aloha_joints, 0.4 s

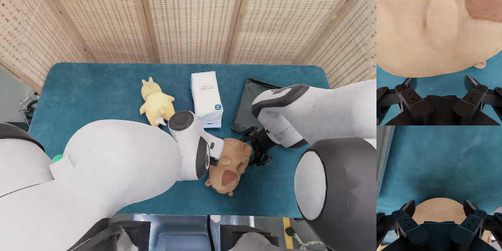R joints 16 15 -24 -146 42 131 -14, 353 -235 45, -25 45 -86, -95 -28 13, 85. L joints -36 16 -10 -145 -48 163 64, 321 -82 47, -10 -28 -96, -95 31 1, 85. Camera 144 -21 842, 37 2 -93, 3 -100 -1
[-0.623, 0.271, -0.167, -2.537, -0.846, 2.838, 1.123, 1.00, 0.277, 0.261, -0.410, -2.557, 0.734, 2.291, -0.244, 1.00]

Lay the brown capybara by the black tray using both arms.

[-0.623, 0.273, -0.163, -2.539, -0.848, 2.841, 1.130, 1.00, 0.278, 0.266, -0.414, -2.554, 0.734, 2.294, -0.249, 1.00]
